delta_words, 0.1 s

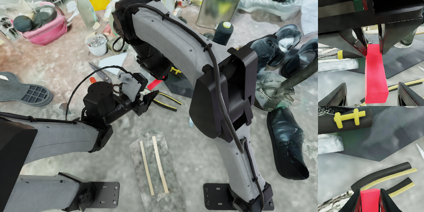R 9 447 311, 30 95 8, 69 -16 -71, 20. L -35 461 270, 69 28 67, 70 -1 -71, 54. Camera 551, -1 92 40, 100 1 0

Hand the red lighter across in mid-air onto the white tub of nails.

R right 7 up 6 tipaway 1 close 5 L right 0 tipaway 0 open 1
